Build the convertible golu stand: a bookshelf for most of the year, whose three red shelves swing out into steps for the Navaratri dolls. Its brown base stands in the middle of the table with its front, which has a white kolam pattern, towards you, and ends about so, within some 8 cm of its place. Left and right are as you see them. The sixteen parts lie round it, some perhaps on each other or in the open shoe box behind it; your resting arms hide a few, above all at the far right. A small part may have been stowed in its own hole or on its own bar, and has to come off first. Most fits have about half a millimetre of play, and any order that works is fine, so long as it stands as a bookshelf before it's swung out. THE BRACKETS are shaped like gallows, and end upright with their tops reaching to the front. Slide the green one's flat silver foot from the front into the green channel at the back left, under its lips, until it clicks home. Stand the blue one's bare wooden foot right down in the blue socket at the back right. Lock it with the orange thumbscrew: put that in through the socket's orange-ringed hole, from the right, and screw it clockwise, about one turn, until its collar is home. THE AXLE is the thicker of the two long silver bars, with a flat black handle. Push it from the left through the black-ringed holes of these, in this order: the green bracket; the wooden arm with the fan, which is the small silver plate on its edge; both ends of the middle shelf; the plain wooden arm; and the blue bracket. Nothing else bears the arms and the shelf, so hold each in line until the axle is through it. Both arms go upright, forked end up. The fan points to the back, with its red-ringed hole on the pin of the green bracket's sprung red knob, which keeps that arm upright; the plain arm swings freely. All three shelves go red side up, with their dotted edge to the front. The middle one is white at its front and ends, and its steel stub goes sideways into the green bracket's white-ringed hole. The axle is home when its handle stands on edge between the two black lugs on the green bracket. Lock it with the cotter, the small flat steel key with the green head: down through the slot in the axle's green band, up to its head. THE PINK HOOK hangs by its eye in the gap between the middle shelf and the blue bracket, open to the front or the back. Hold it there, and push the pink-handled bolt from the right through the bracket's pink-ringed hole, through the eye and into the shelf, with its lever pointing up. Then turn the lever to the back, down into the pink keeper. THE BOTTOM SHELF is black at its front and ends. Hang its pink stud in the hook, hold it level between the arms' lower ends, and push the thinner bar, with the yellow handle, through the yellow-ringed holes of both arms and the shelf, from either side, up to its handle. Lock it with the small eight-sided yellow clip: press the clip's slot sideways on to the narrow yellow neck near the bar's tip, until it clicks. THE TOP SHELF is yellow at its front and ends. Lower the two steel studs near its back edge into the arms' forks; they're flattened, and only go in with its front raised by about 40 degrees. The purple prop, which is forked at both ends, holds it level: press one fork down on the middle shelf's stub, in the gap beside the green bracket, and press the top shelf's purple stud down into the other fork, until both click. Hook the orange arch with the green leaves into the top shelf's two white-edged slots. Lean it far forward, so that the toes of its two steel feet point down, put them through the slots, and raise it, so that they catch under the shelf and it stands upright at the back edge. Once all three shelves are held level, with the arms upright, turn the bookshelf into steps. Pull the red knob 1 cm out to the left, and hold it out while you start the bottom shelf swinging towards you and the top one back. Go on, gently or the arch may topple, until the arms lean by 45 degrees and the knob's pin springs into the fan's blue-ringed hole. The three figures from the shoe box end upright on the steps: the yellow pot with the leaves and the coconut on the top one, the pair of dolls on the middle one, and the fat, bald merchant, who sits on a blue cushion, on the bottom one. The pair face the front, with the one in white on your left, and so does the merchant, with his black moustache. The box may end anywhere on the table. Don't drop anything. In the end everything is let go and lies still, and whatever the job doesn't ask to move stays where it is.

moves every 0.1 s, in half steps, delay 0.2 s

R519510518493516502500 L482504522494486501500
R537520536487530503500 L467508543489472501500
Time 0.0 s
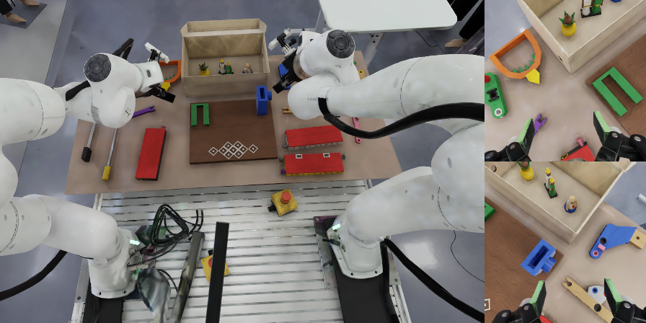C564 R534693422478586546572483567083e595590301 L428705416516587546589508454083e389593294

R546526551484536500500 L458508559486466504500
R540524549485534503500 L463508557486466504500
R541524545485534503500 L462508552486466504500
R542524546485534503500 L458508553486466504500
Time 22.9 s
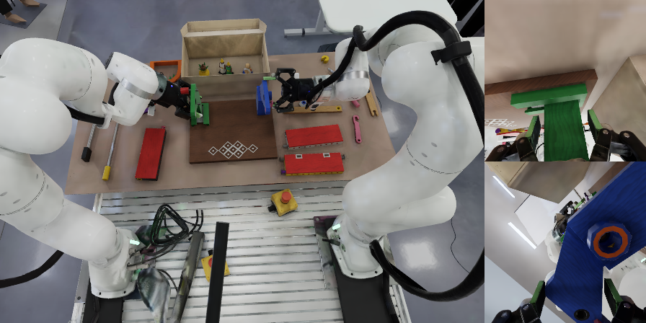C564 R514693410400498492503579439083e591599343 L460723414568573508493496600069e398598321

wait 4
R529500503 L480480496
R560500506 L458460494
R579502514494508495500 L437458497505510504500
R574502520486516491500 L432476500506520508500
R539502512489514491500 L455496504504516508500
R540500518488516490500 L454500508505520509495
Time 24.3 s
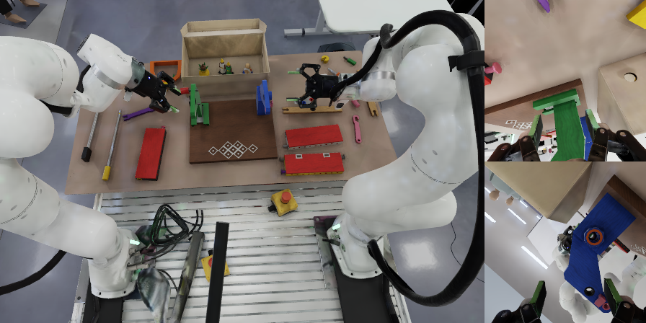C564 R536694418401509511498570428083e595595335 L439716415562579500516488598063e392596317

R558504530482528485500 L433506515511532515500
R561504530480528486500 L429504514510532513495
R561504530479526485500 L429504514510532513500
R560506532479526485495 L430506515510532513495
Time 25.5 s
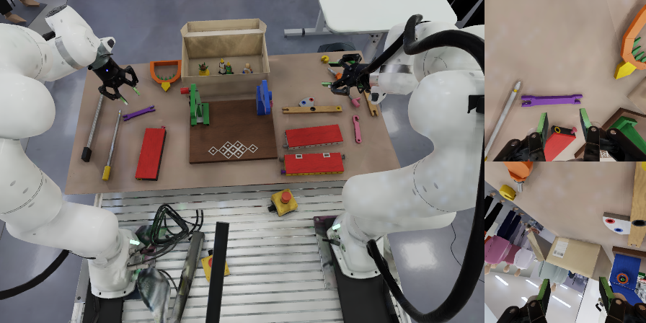C564 R574701436432552551465538414072e594591317 L394719421529595488579483559047e388599324

R554534532479526485494 L432506516511532515500
R554532532479526485494 L428508515513532513495
R554534532479528485500 L429506516513532513500
R531520518486516491500 L461504509506518508500
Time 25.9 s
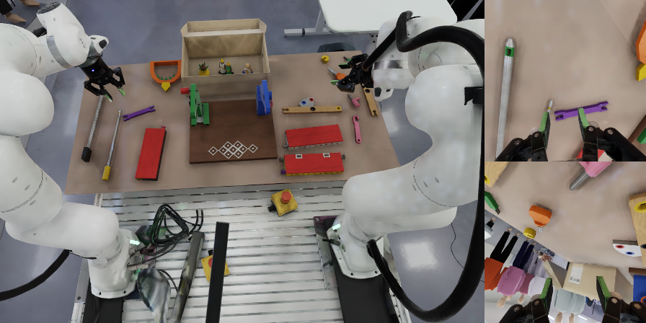C564 R586708441449567554452530418065e594591321 L378719424516598490592488537042e387599325

R527518517489512491500 L465504510505516507500
R533518517488516493500 L464504512506520508500
R537522521486516488500 L454506514508520509500
R516514516492508494500 L476504506505512504500
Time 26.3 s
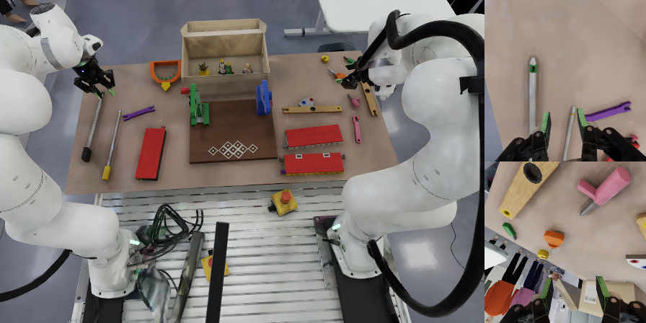C564 R594712445461575553443525422064e594592325 L369720426508599493597493521039e386599325

R514508512494508495500 L485504506505510504495
R518510510494508495500 L481502507505510504495
R519514511492508494500 L476504506505510504500
R514512512494506498500 L483502504503508503500
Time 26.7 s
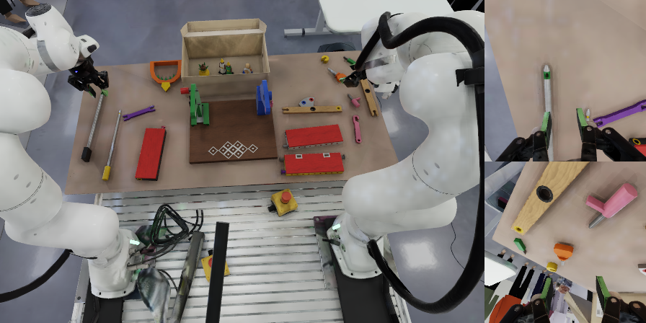C564 R599715447469580551438523425064e594593329 L362720427504600496599497512036e385599325

R512508510495506496500 L488502508503508503500
R512506510495506496500 L488502508503508503500
R511508509495506496500 L485504506503506503500
R511508509495504496500 L485504506503506503500
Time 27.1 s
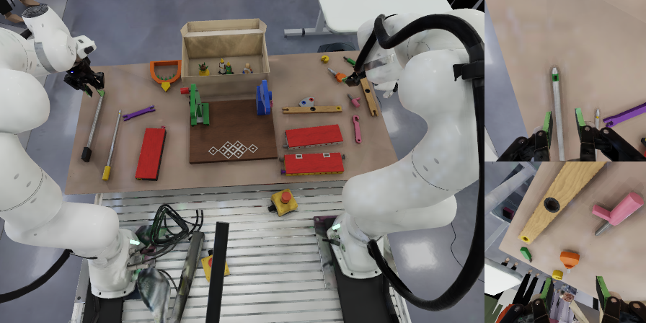C564 R602717449473583549435522428064e594594332 L359720427502600498600498506034e385599325

R509506508 L493504505503506503500
R503504505 L498502506
L502502504
L502502504
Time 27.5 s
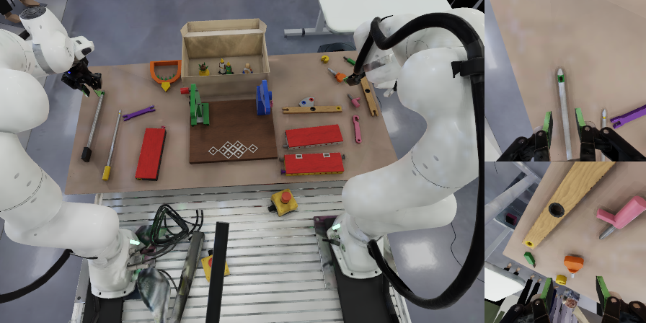C564 R603718450476585548433521429064e595594333 L356720428500600499600500502034e384599325

L502502504
L502502504
hold
hold
hold
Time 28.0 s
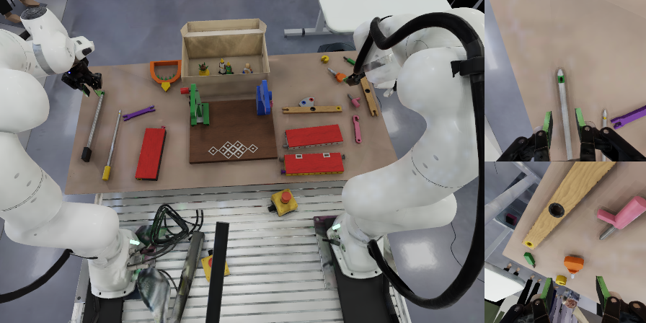C564 R603718450476585548433521429064e595595334 L356720428500600500600500502034e384600325

hold
R494520510500508500500 L500522500
R489534517499512502500 L501540498
R487538518500512500500 L501542498
R492524516502508501500 L502530501
R495516512 L500518500
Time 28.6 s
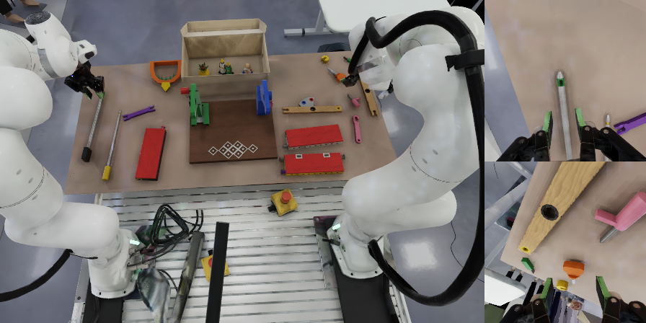C564 R602723452479585548429521432064e594596338 L356726428500600500600500502034e384601328

R494518510500504500500 L500522500
R497518510 L500520500498500499500
R495508506 L500510500
R498508506 L498508499
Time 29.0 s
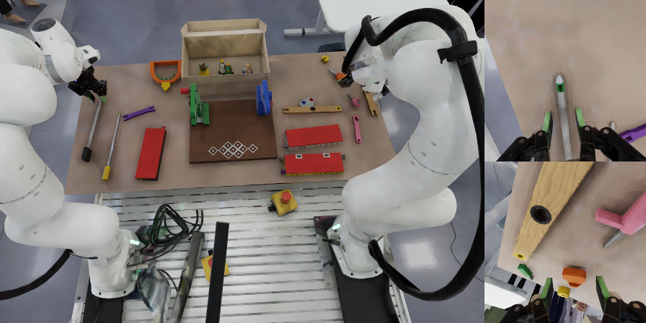C564 R601727454480585550427521435064e594598343 L357731428500600499600500502034e385602330

R499508507 L498510499
R498514509 L501516498
R496512507 L500516500
R499506504500502500460 L500508500500500500466
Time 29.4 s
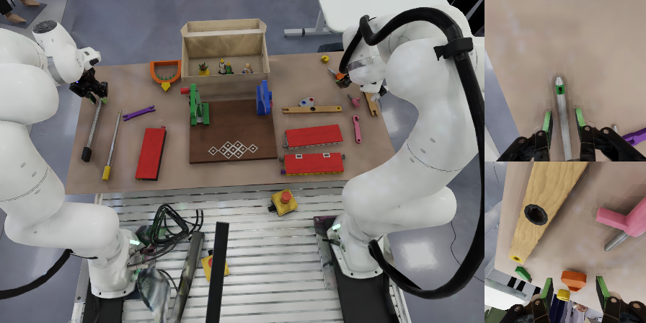C564 R600729455481585550427521435064e594600345 L357733428500600499600500502034e385603332

R500500503502502501460 L500502500500500500466
R499498502502500501460 L500498500500500500469
R499498502500498500460 L498500499500500500478
R500498500499500502460 L498500499500500500486
